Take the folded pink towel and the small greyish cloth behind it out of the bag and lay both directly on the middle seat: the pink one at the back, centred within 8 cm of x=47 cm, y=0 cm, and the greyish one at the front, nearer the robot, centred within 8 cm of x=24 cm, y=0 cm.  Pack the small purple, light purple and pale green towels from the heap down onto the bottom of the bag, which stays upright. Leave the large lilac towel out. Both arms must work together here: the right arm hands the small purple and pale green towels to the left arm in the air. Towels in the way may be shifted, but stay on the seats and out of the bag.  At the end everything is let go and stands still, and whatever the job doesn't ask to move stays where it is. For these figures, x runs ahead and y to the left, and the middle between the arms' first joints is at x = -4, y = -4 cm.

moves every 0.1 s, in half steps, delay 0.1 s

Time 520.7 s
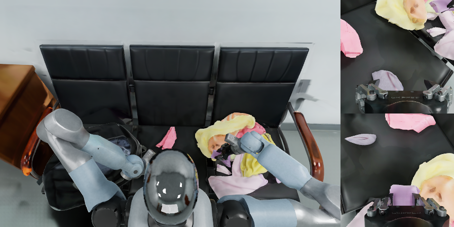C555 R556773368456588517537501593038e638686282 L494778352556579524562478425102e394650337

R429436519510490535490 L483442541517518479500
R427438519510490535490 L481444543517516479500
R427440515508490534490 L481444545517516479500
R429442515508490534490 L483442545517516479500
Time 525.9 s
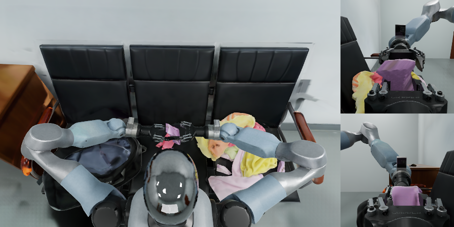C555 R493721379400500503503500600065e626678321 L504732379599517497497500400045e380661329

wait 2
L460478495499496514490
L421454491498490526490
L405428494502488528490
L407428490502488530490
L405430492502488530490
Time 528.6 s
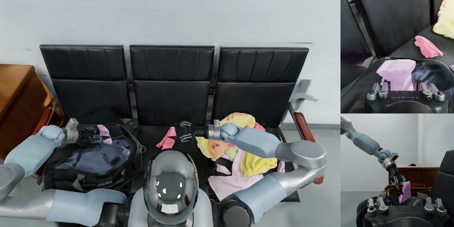C555 R493722379400500503503500600065e626678321 L398760388548576545573495432045e372646284

L340634419485462517490e497506512
L364608415487468517490e499504510
L397576427491476515490e499502508
L441544452495486508490e500502504
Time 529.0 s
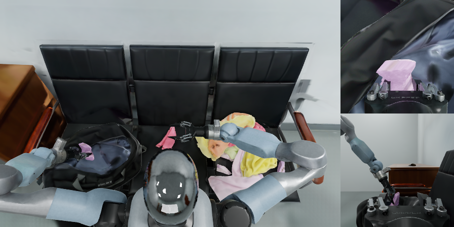C555 R493722379400500503503500600065e626678321 L370782373528584547587499450045e371647286

L477518480496494502490e500502502
L494504496
hold
hold
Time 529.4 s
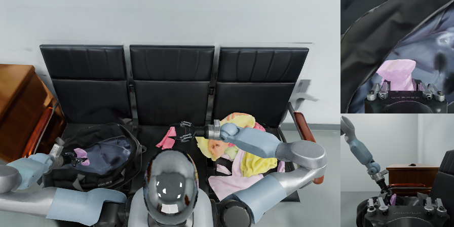C555 R493722379400500503503500600065e626678321 L367785370525585547588500453045e371648286

hold
R502502504e498498502
R509508513496506496500e500492498
R518518527491514493500e501482490
R529526538489520487500e503474482
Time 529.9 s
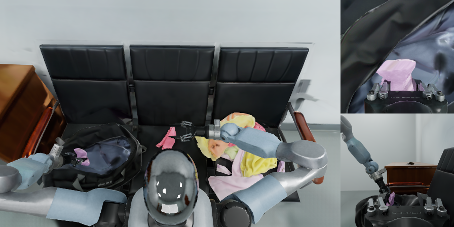C555 R495724382400503508508503600065e626675320 L367785370525585547588500453045e371648286

R541536547485526483500e504466476
R558542558483534481500e506462468
R576552559483538479500e507458461
R594560560480544477500e507458453
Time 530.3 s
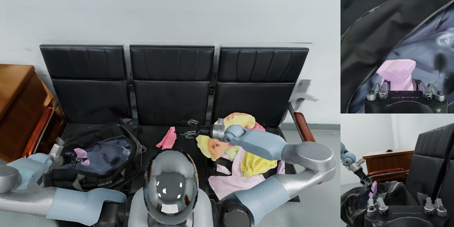C555 R507733393406519529532512594065e627669313 L367785370525585547588500453045e371648286

R614564556478548475500e506458447
R631568545476550474500e508460441
R645570532474552474500e508464437
R653570515474554476500e507472433
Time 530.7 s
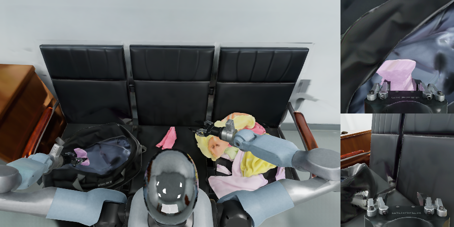C555 R530746403425540553562517577065e629662304 L367785370525585547588500453045e371648286

R656570497474552478500e507478431
R653572475475550480500e507486433
R645570458475548480500e507492433
R632568441473544482500e508498437
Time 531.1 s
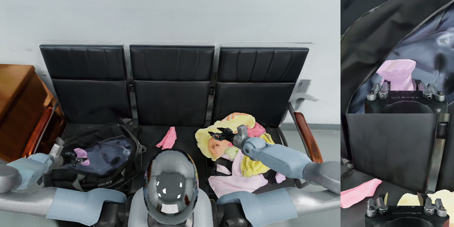C555 R566764400461564566590515540065e630658289 L367785370525585547588500453045e371648286

R614562432473540486500e506502441
R595560425473534488500e506508447
R575554423475528490500e505510454
R559546428479524491500e505512460
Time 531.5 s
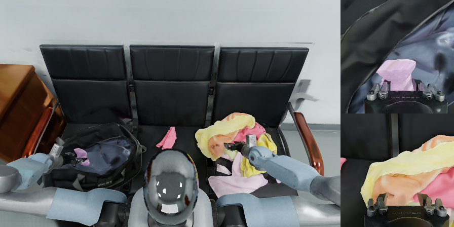C555 R586776387482578560598510516065e631658280 L367785370525585547588500453045e371648286

R541538433482520495500e504512466
R528532444484514497500e502510474
R517522459488510497500e503508482
R510512477494506498500e501506490
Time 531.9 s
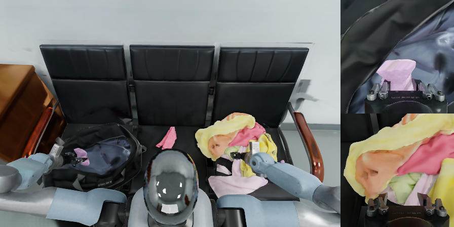C555 R594783375493585551600507502065e632660273 L367785370525585547588500453045e371648286

R501504492e500502496
hold
hold
hold
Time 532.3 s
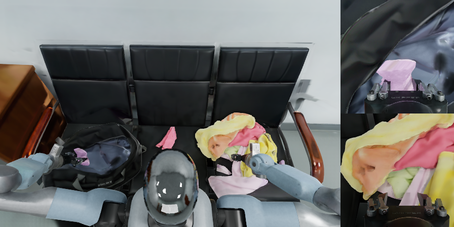C555 R595785373494586550600507500065e633664273 L367785370525585547588500453045e371649287

hold
R495526512500498500500 L496526500490500507490
R492552527500496500500 L492552499479500513490
R494566532 L492560505475502514490
R500562536500498500500 L486556507475502514490
R498562536 L477556512475500516490
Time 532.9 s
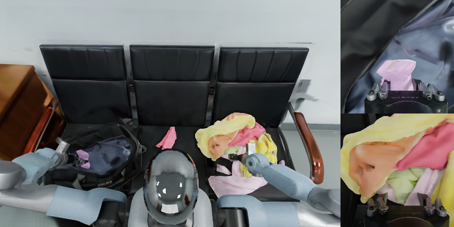C555 R592795379492586550600507504065e637679275 L365796369517594531588499453045e368654292

R504568534 L475554512475500516490
R511548515498502498460 L485530511487500509531
R514522501498504498460 L493508509496500502531
R510508493496502498460 L494502500500500502528
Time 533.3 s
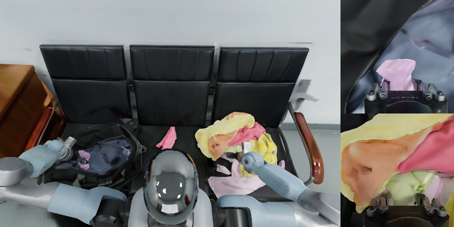C555 R593803384493586551600506504037e638694276 L362803371511597520588500453065e366661297

R502506494496500500463 L498500500500500500510
R502504496498500500473
R504504496500502500474
R504504496500502500474 L500498500
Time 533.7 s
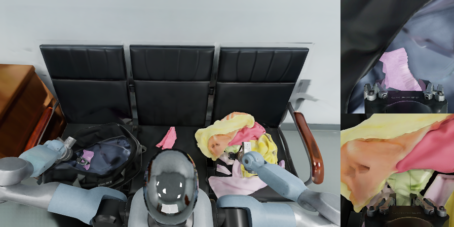C555 R593803384492586551600507503026e638694276 L361803371511597520588500453075e366661297

R502504496498500500474
R495474482 L504450500
R490446469 L508404499
R484432473 L531388508508516497500
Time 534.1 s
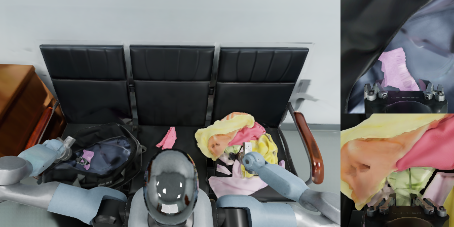C555 R592798380493587549600507502026e638687276 L362793371511597520588500453075e368655295

R481434479 L556406504513528491500
R485444489 L562430498511526491500
R488452495 L554440500512522493500
R484456495 L554446502510522493500
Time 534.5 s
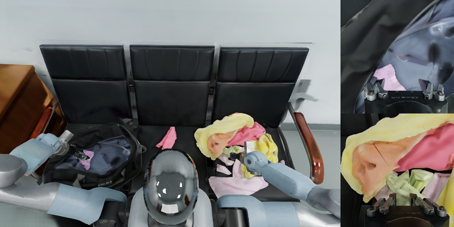C555 R590789376493587549600507502026e636673275 L373777372520594526578500438075e374643291

R488468501 L534466500506514496500
R482468501502496504490 L536466502508514495525
R476462500500494506490 L548460501510520493525
R474456500500494506490 L554452504509522491519
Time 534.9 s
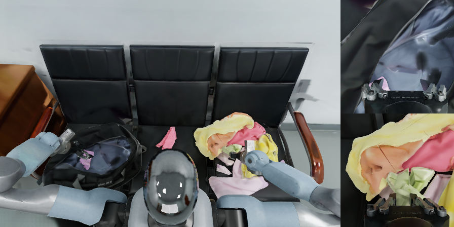C555 R587783375490587548600509504026e634668273 L382770373528592528570501428095e377639287

R450448503499488516490 L567448505511526491505
R428438505496482524490 L579444507515532491500
R422434509496482528490e490474501 L587442506517534489500
R423434511496482528490e493478509 L587444506515534489500
